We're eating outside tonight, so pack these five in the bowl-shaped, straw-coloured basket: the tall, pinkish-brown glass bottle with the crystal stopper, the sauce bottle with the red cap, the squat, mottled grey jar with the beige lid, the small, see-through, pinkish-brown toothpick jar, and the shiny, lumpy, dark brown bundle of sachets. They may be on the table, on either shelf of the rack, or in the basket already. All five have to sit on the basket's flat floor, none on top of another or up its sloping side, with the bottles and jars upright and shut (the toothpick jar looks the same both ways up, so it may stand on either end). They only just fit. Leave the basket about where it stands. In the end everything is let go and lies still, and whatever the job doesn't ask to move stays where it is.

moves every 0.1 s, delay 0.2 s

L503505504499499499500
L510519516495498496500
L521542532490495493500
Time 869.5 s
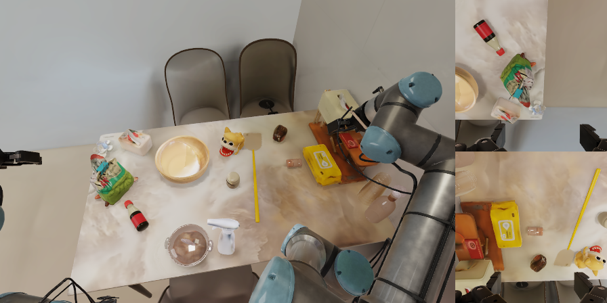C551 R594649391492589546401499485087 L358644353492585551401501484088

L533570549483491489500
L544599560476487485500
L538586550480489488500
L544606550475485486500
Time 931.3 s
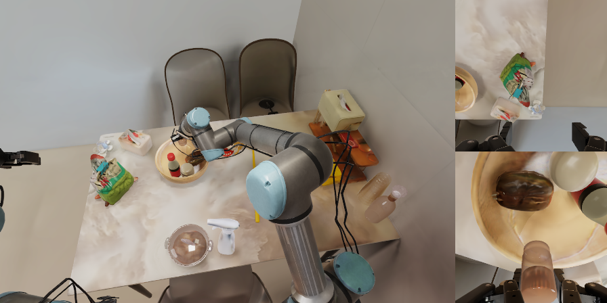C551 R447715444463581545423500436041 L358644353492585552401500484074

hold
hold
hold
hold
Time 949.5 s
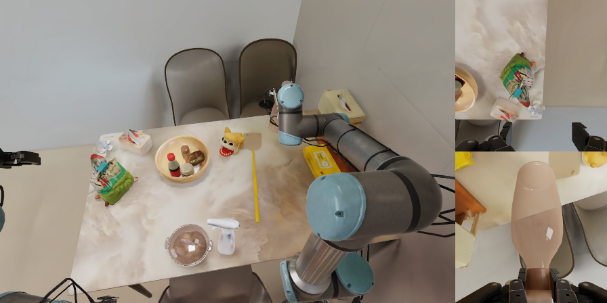C551 R554669463509561579401495516031 L358644353492585552401500484074

R314519502505452501490
R351516498505461500490
R386512495504471500490
R353517478506462501490
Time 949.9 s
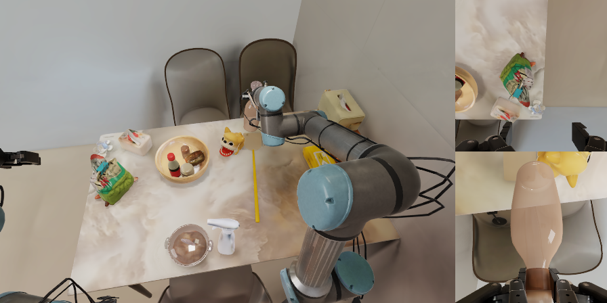C551 R519673465484559579401494484031 L358644353492585552401500484074

R386513480504471501490
R343519460507459501490
R377515465506468501490
R354519447508461501490
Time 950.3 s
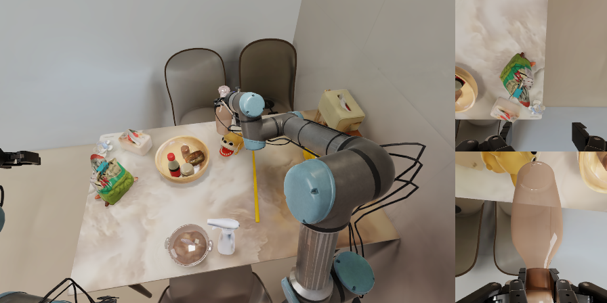C551 R489676461462555574409495458030 L358644353492585552401500484074

R391514457506471501490
R382516444507468502490
R389516441507469502490
R406514446506473502490
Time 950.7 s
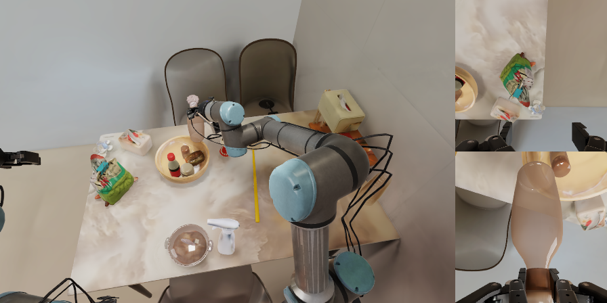C551 R458680450442551564425497434030 L358644353492585552401500484074

R433511460504481501490
R459507474503488501490
R479503486501494500490
R490501493501497500490
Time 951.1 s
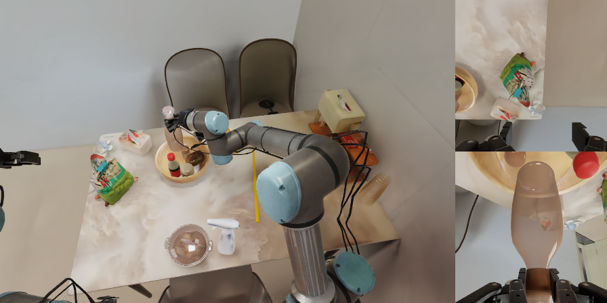C551 R437683438430548553440500420030 L358644353492585552401500484074

R495500497
R498500499
hold
hold
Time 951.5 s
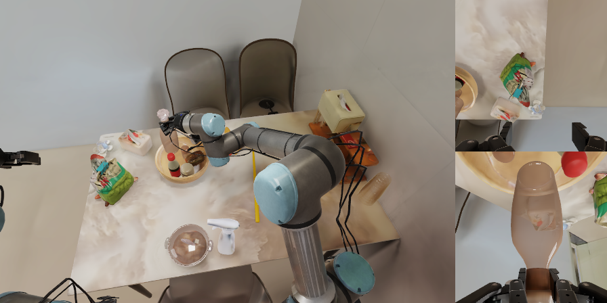C551 R434684436428547551442500419030 L358644353492585552401500484074

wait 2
R501506500
R502512500
R502515499
R502521498
R503523498
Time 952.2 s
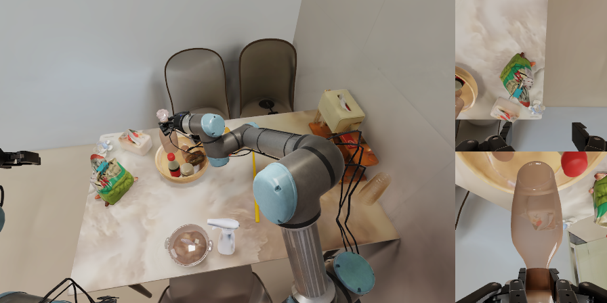C551 R434685436428547551442500418030 L358644353492585552401500484074

R503522498
R502523499
R502524499
R502525499
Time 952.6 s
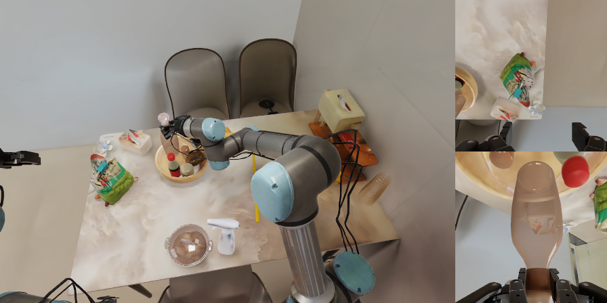C551 R434689435428547551442500418030 L358644353492585552401500484074

R501524500
R501525500
R501525500
R501526500
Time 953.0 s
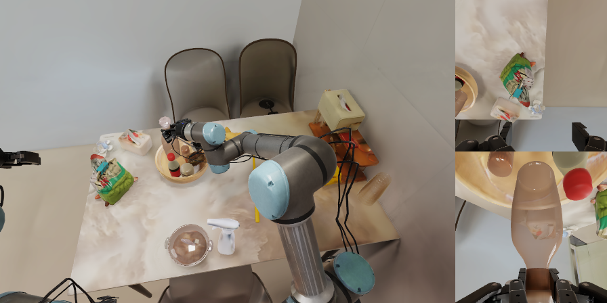C551 R435695435428547551442500418030 L358644353492585552401500484074

R501525500
R501525500
R501526500
R502526500
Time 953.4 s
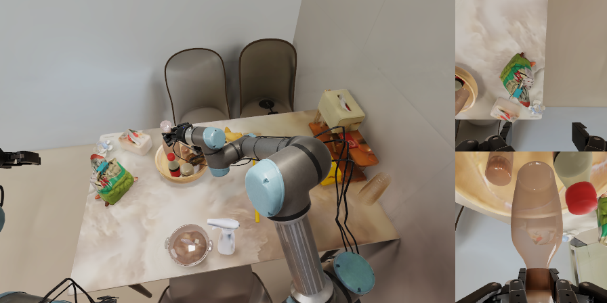C551 R434700435428547551442500418030 L358644353492585552401500484074

R502525499
R502522499
R501520500
R501516500
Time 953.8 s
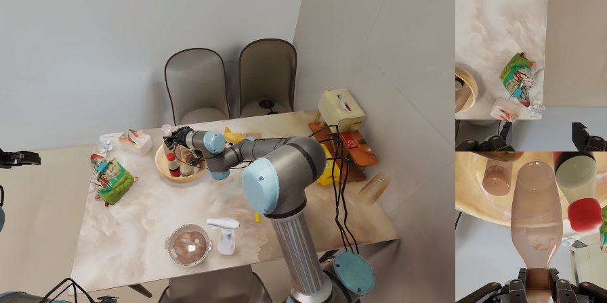C551 R435706435428547551442500418030 L358644353492585552401500484074

R501513500
R501509500499500500530
R501506500499500500530
R501504500499500500530
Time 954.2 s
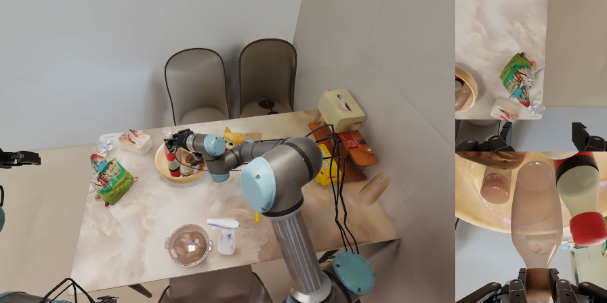C551 R435709435428547551442500418030 L358644353492585552401500484074

R502503500499500500530
R502502500500500500529
R502503500500500500512
R501503499
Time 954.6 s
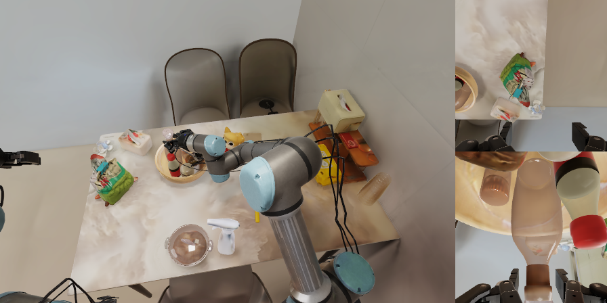C551 R435710435428547551442500418061 L358644353492585552401500484074

R501502499
R505494496
R509486493
R517473488
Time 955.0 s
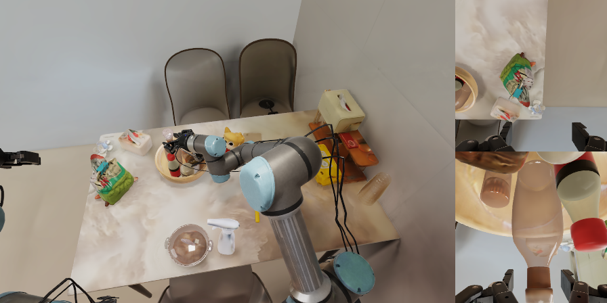C551 R435710435428547551442500418060 L358644353492585552401500484074

R523461483
R524450482
R522442483
R520437485
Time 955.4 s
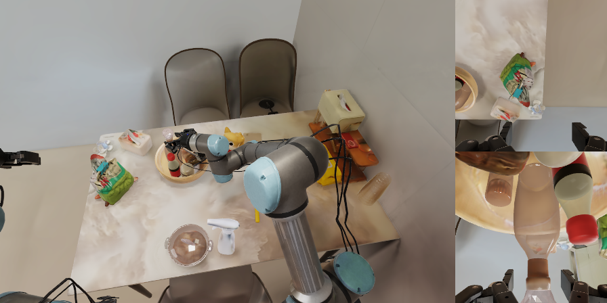C551 R439704432428547551442500418060 L358644353492585552401500484074

R518434487
R513449490
R509464493
R505478496
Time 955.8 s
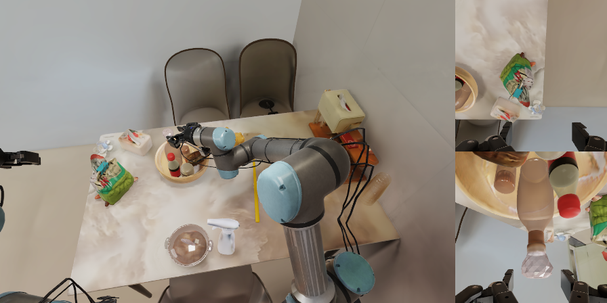C551 R444690429428547551442500418060 L358644353492585552401500484074

R502488498
R501493499
R500496499
R500498500
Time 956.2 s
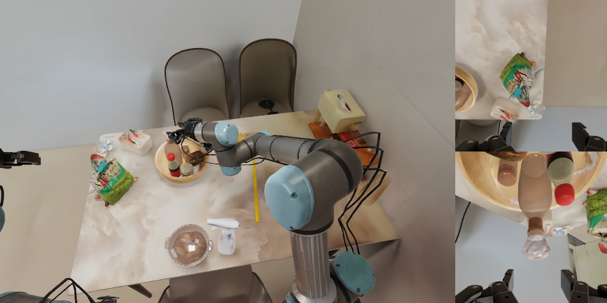C551 R445685428428547551442500418060 L358644353492585552401500484074

hold
hold
hold
hold
